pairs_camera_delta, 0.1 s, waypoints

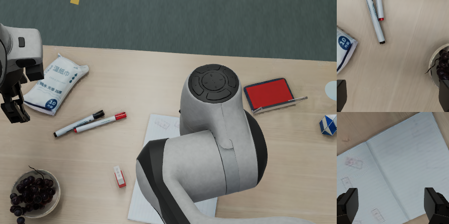R 65 95 865, 1 41 91, -61 73 -32, 60. L -304 -26 875, 2 44 90, 21 88 -43, 85. Camera 1037, 0 -44 -90

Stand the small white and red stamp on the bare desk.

R: position x=-40 y=+9 z=+18 rotation rx=-1.0 ry=+1.0 rz=+4.4 grip=-5 | L: position x=-5 y=-2 z=+3 rotation rx=+0.0 ry=-1.3 rz=-0.3
